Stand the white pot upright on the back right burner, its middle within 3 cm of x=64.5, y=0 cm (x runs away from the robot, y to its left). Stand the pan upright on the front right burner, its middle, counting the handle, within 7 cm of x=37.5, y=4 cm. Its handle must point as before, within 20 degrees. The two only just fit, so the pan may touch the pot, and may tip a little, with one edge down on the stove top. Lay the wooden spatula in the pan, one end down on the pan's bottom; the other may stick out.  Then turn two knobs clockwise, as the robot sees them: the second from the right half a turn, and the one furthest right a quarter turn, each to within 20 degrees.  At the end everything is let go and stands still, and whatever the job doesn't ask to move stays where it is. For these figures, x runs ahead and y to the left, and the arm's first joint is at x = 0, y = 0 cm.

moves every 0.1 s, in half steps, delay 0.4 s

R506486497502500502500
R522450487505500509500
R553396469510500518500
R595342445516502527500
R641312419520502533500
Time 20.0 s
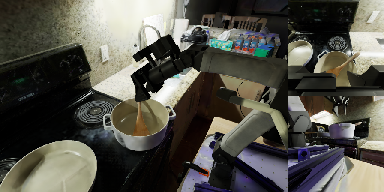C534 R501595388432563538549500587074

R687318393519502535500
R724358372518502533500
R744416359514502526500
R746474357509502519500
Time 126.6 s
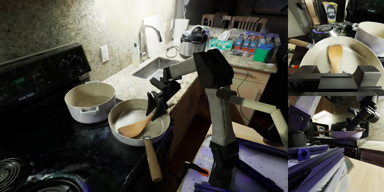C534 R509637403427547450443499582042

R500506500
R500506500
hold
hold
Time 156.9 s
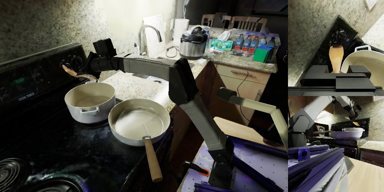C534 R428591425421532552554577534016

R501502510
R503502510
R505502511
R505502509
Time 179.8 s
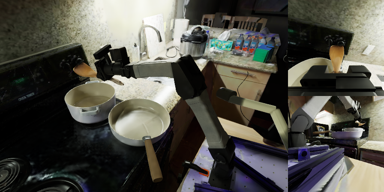C534 R444602445418523552549483586016

R548454590505544521490
R555454599510546518490
R558452603512548516490
R558452605512548514490
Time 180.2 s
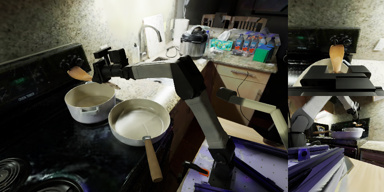C534 R439604438413523543545502589016

R553450598512546514490
R550452590512544512490
R540454574513538510490
R527460554513534508490
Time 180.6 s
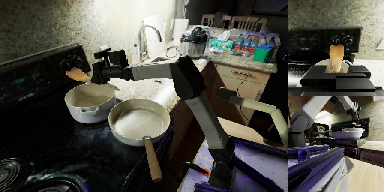C534 R439604437412522542544505590016

R527460552513532506490
R525460550513532506490
R528464546511532508490
R529466540511532508490
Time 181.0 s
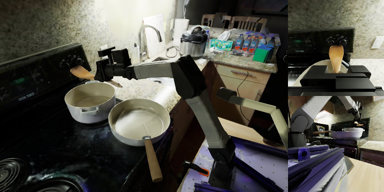C534 R442603442414521546548507587016

R531466541511532508490
R527464536509532507490
R524460530507532507490
R524458530507530507490
R526458532507530505490
R528458532507528505490
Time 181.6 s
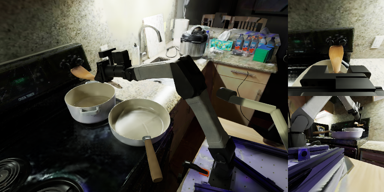C534 R442604443414520547549508587016

R528458532510528503490
R526458528510526503490
R524458528510524503490
R523458523510520503490
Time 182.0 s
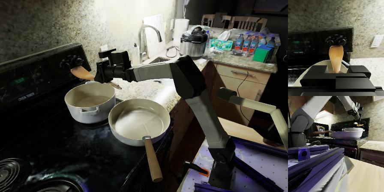C534 R441605442415519548551509586016

R516462514508514503490
R511476508504508501490
R505486507504506501490
R502488502
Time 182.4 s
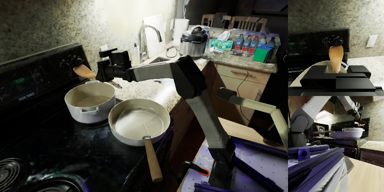C534 R443603445418518554556508582016

R498488500
R496488497
R496488497
R496488497
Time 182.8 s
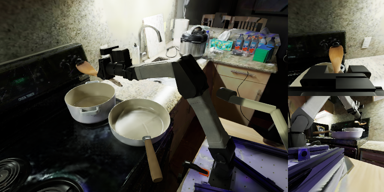C534 R445601447421517559560507579016

R496488497
R496490497
R496490497
R498490500
R498490500
R498490500
R498490500
R498490500
R498490500
R498490500
R498490500
R498490500
R498490500
R498490500
R527498494506498497490
R556508488512498490490
R563512485514498488490
R562522517517496476490
R558578547512496455490
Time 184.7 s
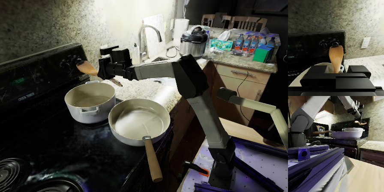C534 R445601447421517559561506579016

R540646544495496447490
R520684527481496447490
R501694504470494451490
R491694493466492455490
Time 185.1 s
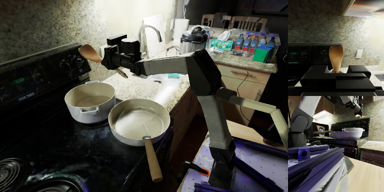C534 R454581446421499562562495579016

R489694490464492457490
R489692490464494457490
R491686493463496459490
R495670493467498463490
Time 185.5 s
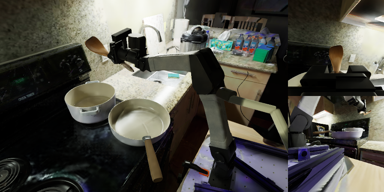C534 R460577453423496564564484576016

R503636494472498470490
R529590510487494466490
R548544529503488462490
R561508537513480462490
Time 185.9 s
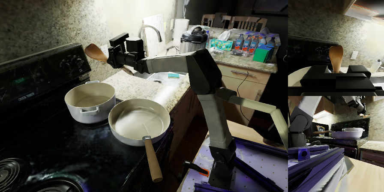C534 R458587452422505562560484578016

R572490547519476462490
R570480534519468464490
R565480515517460466490
R560482492511454467490
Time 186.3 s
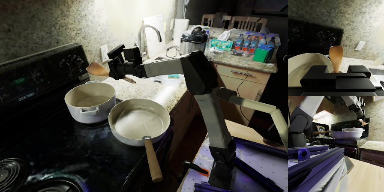C534 R460603452421524557553479582016

R558480478508450471490
R562474462505446477490
R565470453504444482490
R567464437500442488490
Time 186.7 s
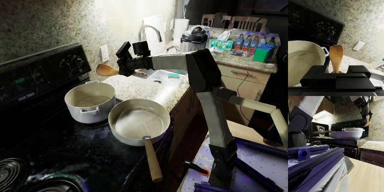C534 R472604459419534548536465586016

R569452425499442494490
R565436412497442504490
R564428402497444510490
R548430416496456512490
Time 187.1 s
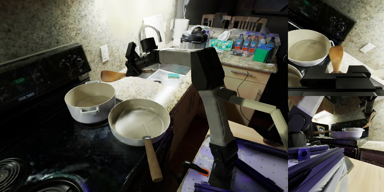C534 R481607457415545527509462592016

R544438413494462513490
R545446409490464515490
R547450408488468514490
R552466406484472512490
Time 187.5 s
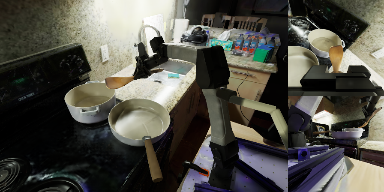C534 R491606448412547503485467593016

R552480404483476508490
R551494398479476505490
R538492418483484504490
R537502426486486498490
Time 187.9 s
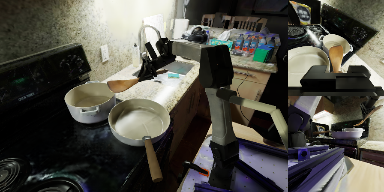C534 R497604437411543485471472592016

R536512430487486492490
R538516431487486490490
R537518437490488488490
R534518446492490487490
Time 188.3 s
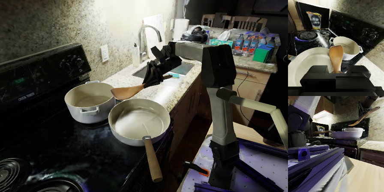C534 R503608426413540472462482591016

R530514458496490485490
R524502471502492488490
R521500477501494490490
R521504477499494490490
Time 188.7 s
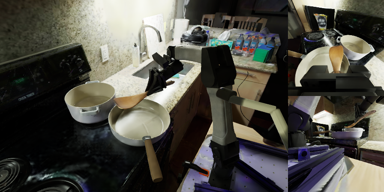C534 R506613417417541462455491589016

R521504477499496490490
R519504476499496490490
R519504478499496490490
R517500480499494490490
